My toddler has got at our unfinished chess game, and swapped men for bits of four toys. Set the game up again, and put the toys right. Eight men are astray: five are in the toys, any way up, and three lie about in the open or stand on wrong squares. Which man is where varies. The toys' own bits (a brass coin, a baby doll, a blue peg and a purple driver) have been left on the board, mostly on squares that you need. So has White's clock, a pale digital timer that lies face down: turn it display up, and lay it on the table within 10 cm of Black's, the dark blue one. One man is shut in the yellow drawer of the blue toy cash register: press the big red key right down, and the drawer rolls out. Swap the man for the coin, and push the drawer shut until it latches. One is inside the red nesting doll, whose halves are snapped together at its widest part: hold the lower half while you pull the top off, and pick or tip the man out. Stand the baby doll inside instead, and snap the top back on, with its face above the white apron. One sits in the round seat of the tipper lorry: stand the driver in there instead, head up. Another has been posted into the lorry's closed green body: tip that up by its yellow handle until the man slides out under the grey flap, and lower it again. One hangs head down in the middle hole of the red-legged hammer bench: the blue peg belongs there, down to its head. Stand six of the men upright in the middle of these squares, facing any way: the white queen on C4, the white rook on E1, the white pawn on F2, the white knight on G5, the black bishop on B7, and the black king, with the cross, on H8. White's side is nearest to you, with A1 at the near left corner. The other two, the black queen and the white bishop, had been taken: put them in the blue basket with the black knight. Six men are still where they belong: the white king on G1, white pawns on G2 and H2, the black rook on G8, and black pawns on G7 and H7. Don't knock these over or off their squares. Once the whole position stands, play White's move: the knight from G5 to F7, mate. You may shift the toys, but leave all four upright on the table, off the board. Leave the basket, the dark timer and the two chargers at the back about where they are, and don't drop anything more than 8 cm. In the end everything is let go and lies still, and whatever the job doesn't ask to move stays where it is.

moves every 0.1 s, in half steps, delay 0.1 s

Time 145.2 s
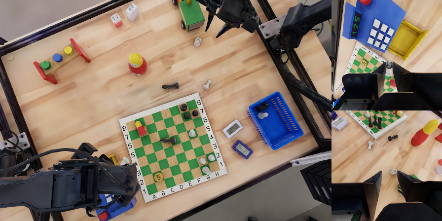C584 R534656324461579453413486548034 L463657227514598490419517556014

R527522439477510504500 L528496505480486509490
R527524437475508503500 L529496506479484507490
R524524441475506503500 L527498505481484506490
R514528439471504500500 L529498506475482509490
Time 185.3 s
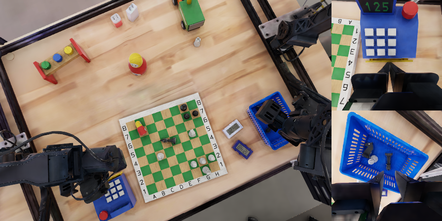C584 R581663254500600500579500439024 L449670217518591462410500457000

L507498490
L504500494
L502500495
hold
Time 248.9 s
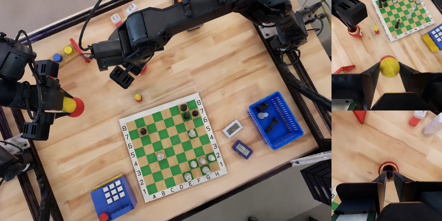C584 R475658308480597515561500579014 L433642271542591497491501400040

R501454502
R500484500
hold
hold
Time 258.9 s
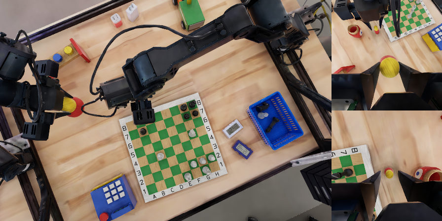C584 R474667281475597496487500599038 L433642271542591497491501400040

R498500501501502502469
R500500500500500500480
R499500498498500501491
R500502500500500500491
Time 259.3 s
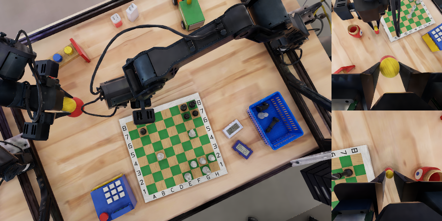C584 R474667281475597496487500599017 L433642271542591497491501400040

R502500499500500500491
R500486500
R503476501
R500462500
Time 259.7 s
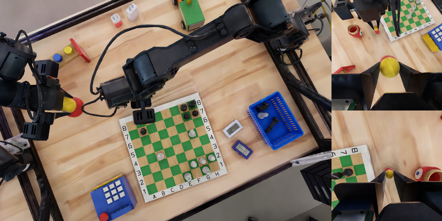C584 R474665281475597496487500599017 L433642271542591497491501400040

R500456500
R500472500
R499490498
hold
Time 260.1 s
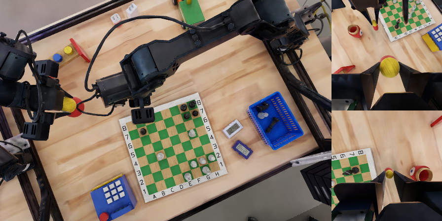C584 R474659281475597496487501599017 L433642271542591497491501400040

hold
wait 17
R502478505
R503456512
R501456537500502500490
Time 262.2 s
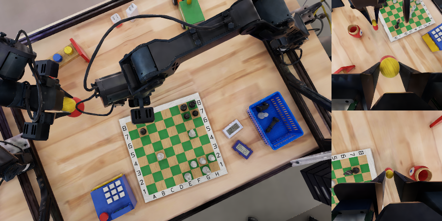C584 R474656282475597496487501599017 L433642271542591497491501400040

R500466559500504500490
R501478555502506499490
R501486556502506499490
R501490556500506500490
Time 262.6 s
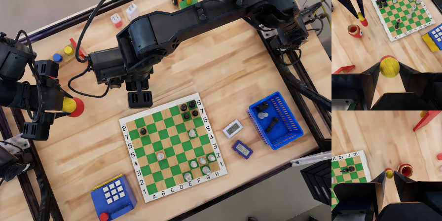C584 R474650292475597497490500600017 L433642271542591497491501400040

R501492555500506500490
R500494539
R500504529500502500490
R500514524
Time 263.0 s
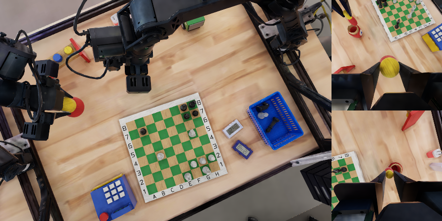C584 R474649301474597498493500600017 L433642271542591497491501400040

R501516522500504500490
R501510517
R499506513
R500508511
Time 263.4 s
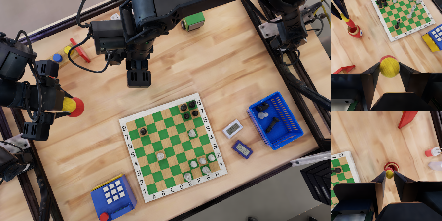C584 R474651305474597498495501600017 L433642271542591497491501400040

R500506511
R500506511
R500506509
R500506509
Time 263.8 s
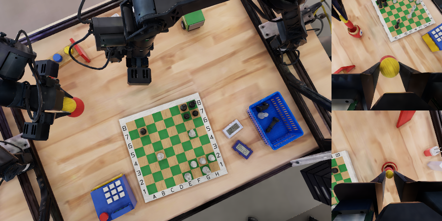C584 R474652307474597498495501600017 L433642271542591497491501400040

R501504506
R501502502
hold
hold
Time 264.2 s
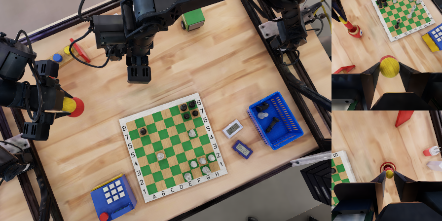C584 R474653308474597498495501600017 L433642271542591497491501400040

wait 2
R501522502502502499490
R500538500
R502542499
R499532498
R500528500
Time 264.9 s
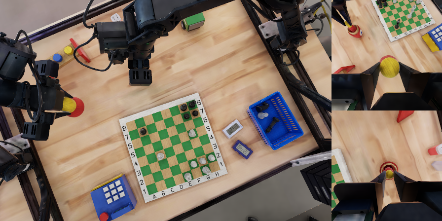C584 R474659307474597498495500600017 L433642271542591497491501400040

R500522500
R500518500
R500514500
R501514502
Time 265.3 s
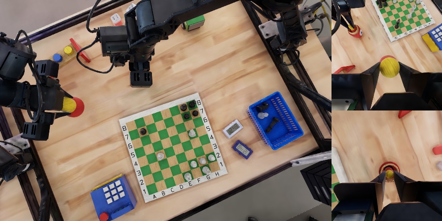C584 R474663307474597498495500600017 L433642271542591497491501400040

R500512500
R500512500
R500512500
R502510499
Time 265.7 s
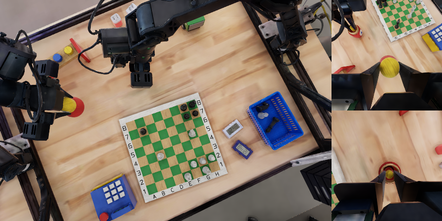C584 R474665307474597498495500600017 L433642271542591497491501400040

R500506500
hold
hold
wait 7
R500500500499500498514
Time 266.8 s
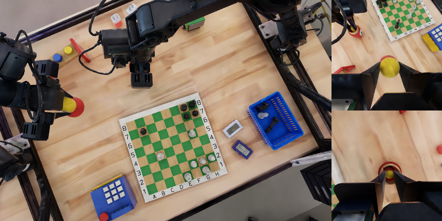C584 R474666307475597499495500600017 L433642271542591497491501400040

R502502499499500498506
hold
hold
hold
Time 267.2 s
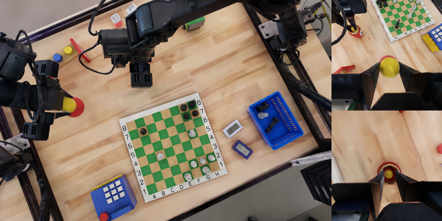C584 R474666308475597499496500600023 L433642271542591497491501400040

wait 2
R500474500
R501450502
R512434501 L523500518
R525432502 L546498538
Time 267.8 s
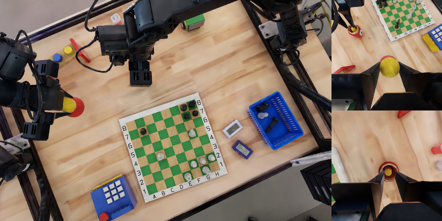C584 R475658308475597499496500600023 L434642272541591496490500400040

R523446503 L546500538
R540466506 L545502537500502500490
R561480510497500499500 L551500540
R569486511 L552498542
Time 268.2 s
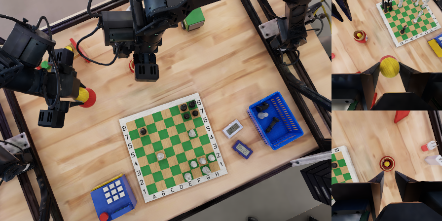C584 R483649309475597498496501600023 L444642280541591496489500401040

R567488511 L550500543
R569490512 L553500544
R569492511 L550500543
R569492511497502499500 L552500542
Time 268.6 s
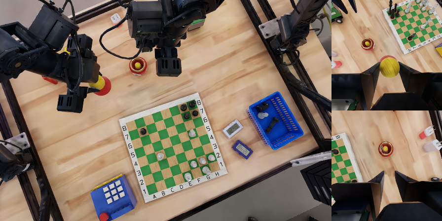C584 R497646311475597498496501600023 L454643288541591496489500401040

R570494510 L553502544
R569494511 L550500543
R569494511 L550504543502498499490
R566494510 L549504541
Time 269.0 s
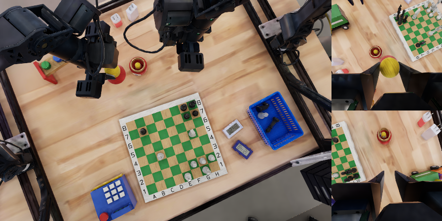C584 R510644313475597497497503600023 L464643297541591496490501401040

R559494509 L544506535
R540496506 L532502523
R520498504 L522510519
R506500499 L519514518
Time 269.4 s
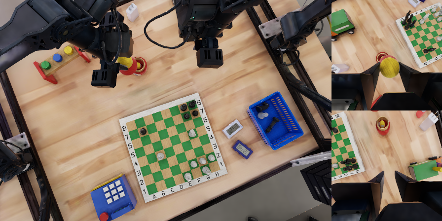C584 R519643314475597497497503600023 L471645302541591497490501401040

L516516515500498500490
L514512511
L511510510
L510508508
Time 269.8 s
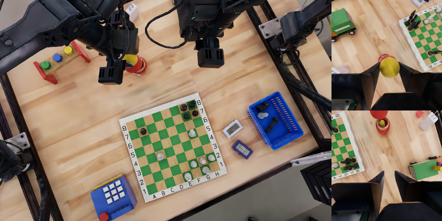C584 R519643314475597497497503600023 L474648305541591497491501400040

L508506507
L507506506
L507504506
L507504506499498498490
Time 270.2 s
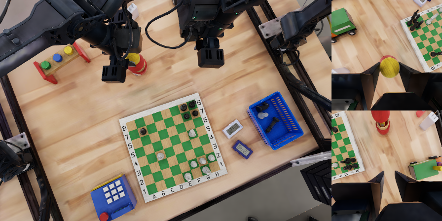C584 R519643314475597497497503600023 L475649306541591497491501400040

L504506505
L503504503
hold
hold
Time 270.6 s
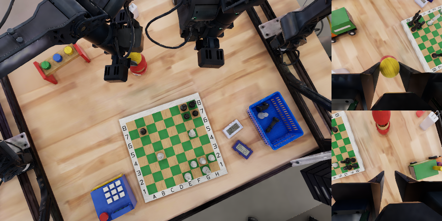C584 R519643314475597497497503600023 L476650306542591497492500400040

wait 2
L500514500
L501524502
L500530500
L501524502
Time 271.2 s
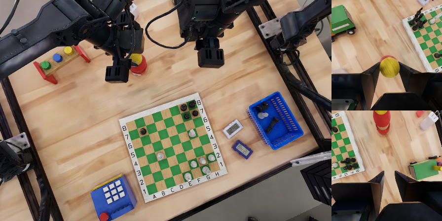C584 R519643314475597497497503600023 L476653307542591497492500400040

L502516499
L499512498
L499514498
L502512499
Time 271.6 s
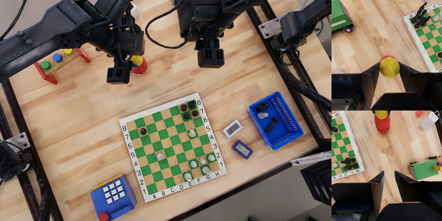C584 R519643314475597497497503600023 L476656306542591497492500400040

L500510500
L500512500
L497514499
L499510498
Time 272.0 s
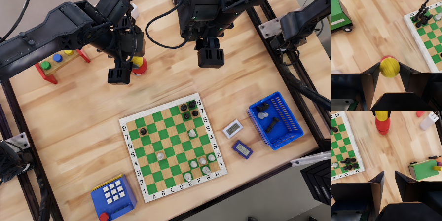C584 R519643314475597497497503600023 L476658307542591497492501400040

L500504500
L499506498
L500504500
hold
L499504498
L499504498
L498506501
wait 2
R500502471494506496508 L500502500501500502514
R501502440490512492508 L500502500501500502511
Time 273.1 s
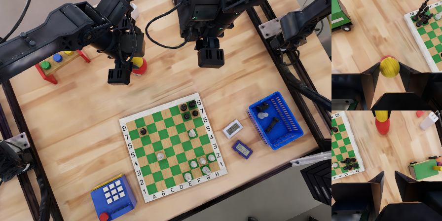C584 R519643313475597496497503600025 L476658307542591497492501400042

R498502424490516492506 L500502500500500500508
R499502454493510494500
R499502454495512494500 L493484499
R500502441494518492500 L487472499
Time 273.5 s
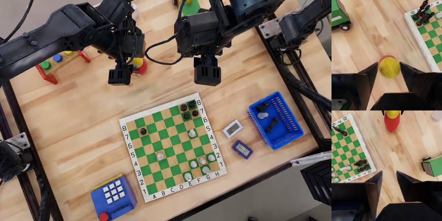C584 R518644302479598493507508599031 L476658306542591497492500400050

R500502423491520491500 L484464503
R499502450495514494500 L492474501
R499502450494516492500 L485466500
R501504438495524489500 L476452500
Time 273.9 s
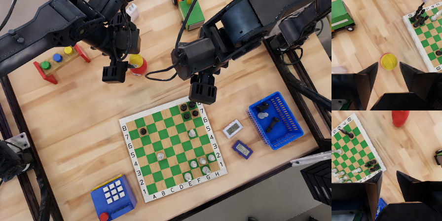C584 R518644290483598492519511598031 L473652307542591497492500400050

R500502432495526489500 L475444503
R498502433495528489500 L487468499
R499502430495532489500 L497490499
R500502447497524493500
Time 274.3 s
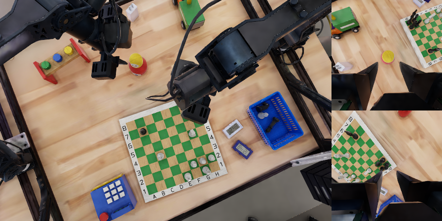C584 R518645275489599492540512591031 L470645307542591497492500400050

R499504450499526492500
R498506442498532490500
R502506436499540487500
R500506443500540489500
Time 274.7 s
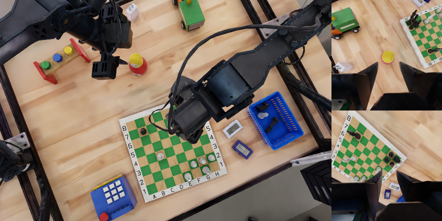C584 R518646264493600494560509579031 L470645307542591497492501400050

R498504466499524494500
R500506471500522496500
R498508472500526496500
R500508471501526493500
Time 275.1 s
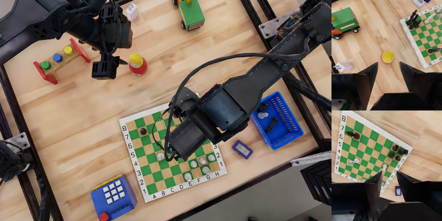C584 R518647257496600495574506567031 L470645307542591497492500400050

R501508478501524493500
R499510483500520496500
R501510487501520497500
R500510489501516497500
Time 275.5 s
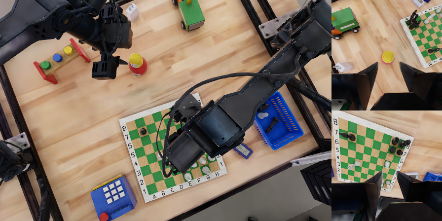C584 R518649253498600497584503555031 L470645307542591497492500400050

R499504492499512498500
R500508496501514497500
R498508496501518497500
R501510497501520497500
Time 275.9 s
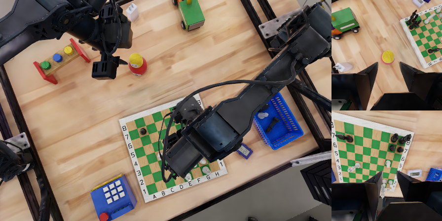C584 R518651252499600498589502546031 L470645307542591497492500400050

R499510498501520497500
R499506498501512497500
hold
hold
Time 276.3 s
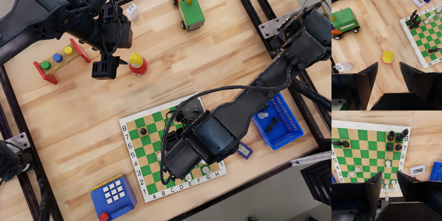C584 R518652251500600499593501537031 L470645307542591497492501400050

hold
hold
R500524500
R501544497500502500500
R502550499
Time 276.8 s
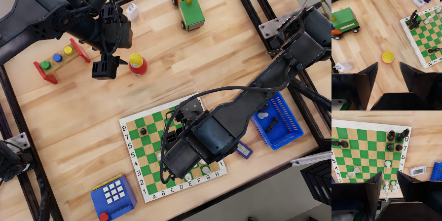C584 R518656252500600499593500537031 L470645307542591497492501400050

R502532499
R501526497
R499524498
R502522499
